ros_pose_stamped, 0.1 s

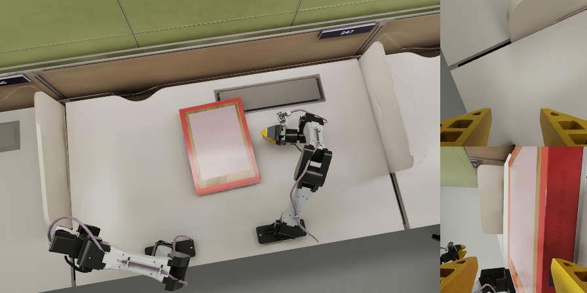R 397 -233 103, 28 93 -22, 2 -24 -97, 61. L 111 472 287, 20 44 -87, 91 -42 0, 39. Camera 81 10 1431, 22 -4 -98, -18 -98 0
right_pose: {position: {x: 0.3969, y: -0.2328, z: 0.1034}, orientation: {x: -0.778, y: 0.080, z: -0.118, w: 0.612}}
right_gripper: {position: 0.0613}
left_pose: {position: {x: 0.1111, y: 0.4718, z: 0.2869}, orientation: {x: -0.816, y: -0.521, z: -0.212, w: 0.137}}
left_gripper: {position: 0.0391}

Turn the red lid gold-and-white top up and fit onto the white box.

right_pose: {position: {x: 0.3841, y: -0.2484, z: 0.1598}, orientation: {x: -0.762, y: 0.147, z: -0.153, w: 0.612}}
right_gripper: {position: 0.0837}
left_gripper: {position: 0.0398}
